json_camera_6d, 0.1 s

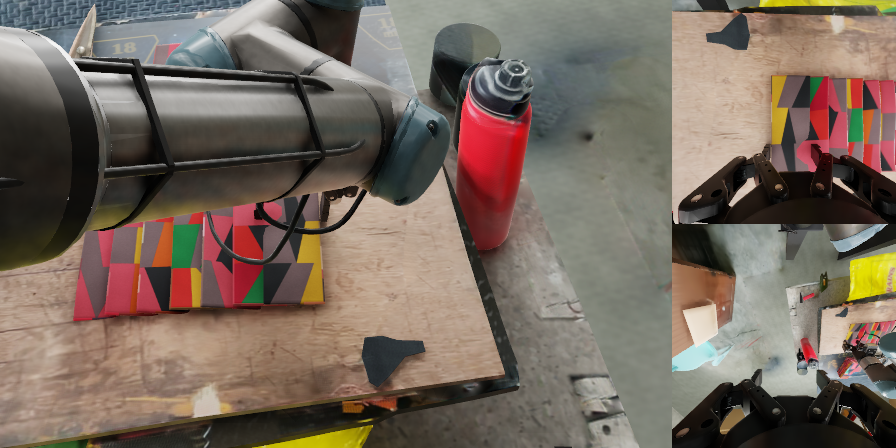R 369 -105 471, -1 17 99, -100 -1 -1, 87. L -50 -15 911, -13 63 77, -99 -2 -14, 68. Camera 716, 0 -63 -78
{"right": {"position": [0.369, -0.105, 0.471], "rotation": [-0.011, 0.986, -0.168, -1.000, -0.012, -0.005], "gripper": 0.087}, "left": {"position": [-0.050, -0.015, 0.911], "rotation": [0.073, 0.777, -0.626, -0.989, -0.024, -0.145], "gripper": 0.068}}

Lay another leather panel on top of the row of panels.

{"right": {"position": [0.369, -0.105, 0.471], "rotation": [-0.011, 0.986, -0.168, -1.000, -0.012, -0.005], "gripper": 0.087}, "left": {"position": [-0.051, -0.038, 0.887], "rotation": [0.073, 0.777, -0.625, -0.989, -0.024, -0.145], "gripper": 0.087}}
